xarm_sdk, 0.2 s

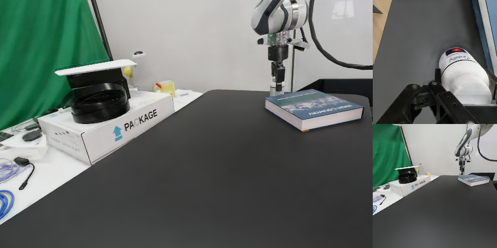R 544 -537 60, -1 1 -100, -41 91 1, 57. Camera 316 429 354, 55 -73 -40, -83 -55 -13
arm.set_servo_cartesian([543.7, -537.0, 60.2, 179.2, -0.3, -155.7])
arm.set_gripper_position(536)

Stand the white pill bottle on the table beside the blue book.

arm.set_servo_cartesian([545.2, -539.1, 55.1, 179.8, -0.2, -155.8])
arm.set_gripper_position(847)
